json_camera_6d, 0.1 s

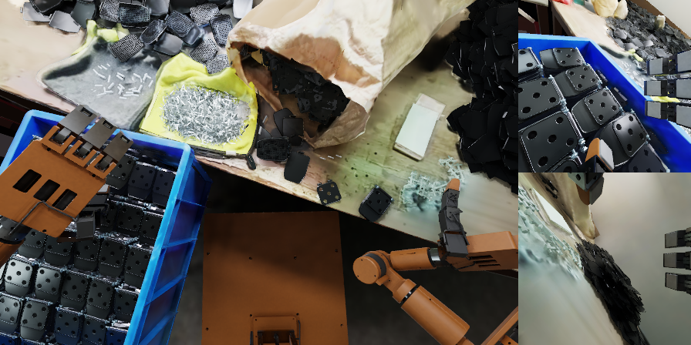R 495 36 538, -1 -85 53, -100 0 -1, 114, tips -129 -30 147, -227 -162 110, -204 -195 108, -177 -221 95. L -359 -1 545, -46 -1 89, -14 -99 -9, 86, tips -131 49 137, -177 146 126, -152 174 123, -126 200 112. Camera 636, 1 -17 -98
{"right": {"position": [0.495, 0.036, 0.538], "rotation": [-0.010, 0.533, 0.846, -1.000, 0.001, -0.013], "gripper": 0.114, "thumb": [-0.129, -0.030, 0.147], "index": [-0.227, -0.162, 0.110], "middle": [-0.204, -0.195, 0.108], "ring": [-0.177, -0.221, 0.095]}, "left": {"position": [-0.359, -0.001, 0.545], "rotation": [-0.879, 0.164, -0.448, -0.139, -0.986, -0.087], "gripper": 0.086, "thumb": [-0.131, 0.049, 0.137], "index": [-0.177, 0.146, 0.126], "middle": [-0.152, 0.174, 0.123], "ring": [-0.126, 0.200, 0.112]}}

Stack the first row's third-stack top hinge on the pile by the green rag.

{"right": {"position": [0.495, 0.036, 0.538], "rotation": [-0.011, 0.533, 0.846, -1.000, 0.001, -0.013], "gripper": 0.114, "thumb": [-0.129, -0.030, 0.147], "index": [-0.226, -0.162, 0.111], "middle": [-0.204, -0.195, 0.108], "ring": [-0.176, -0.221, 0.095]}, "left": {"position": [-0.361, 0.004, 0.545], "rotation": [-0.882, 0.158, -0.444, -0.135, -0.987, -0.084], "gripper": 0.086, "thumb": [-0.131, 0.050, 0.137], "index": [-0.177, 0.146, 0.127], "middle": [-0.151, 0.173, 0.123], "ring": [-0.126, 0.200, 0.112]}}
